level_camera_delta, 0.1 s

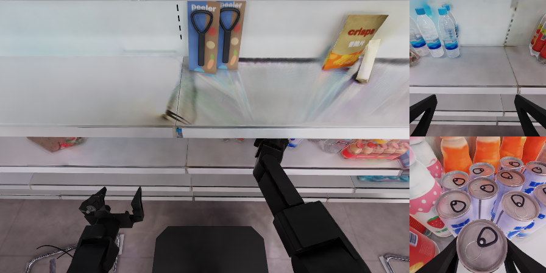R 260 604 369, 37 48 79, 91 0 -42, 50. L -242 531 129, -1 35 94, 100 1 0, 99. Base. Camera 717, 0 86 51, 100 0 0

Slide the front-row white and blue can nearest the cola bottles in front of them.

R479500488500490501480 L500500500500500500500
